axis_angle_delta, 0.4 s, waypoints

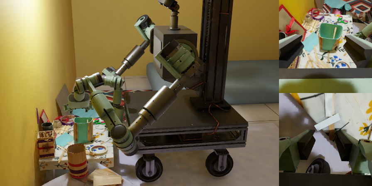R 371 -20 11, 11 -10 -99, 72 -67 15, 37. L 549 101 227, 9 -75 -65, -99 -12 -1, 68. Base. Head 0 58. Camera 438 1645 876, -12 -93 -34, -99 13 0

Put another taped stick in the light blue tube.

right position: -0.1 0.1 -0.4; rotation: -0.32 -0.94 -0.14 0.2; gripper: 3.8
left position: 0.0 0.0 0.0; rotation: -0.03 -0.75 -0.66 0.1; gripper: 7.0
base: 0.0 0.0 0.0
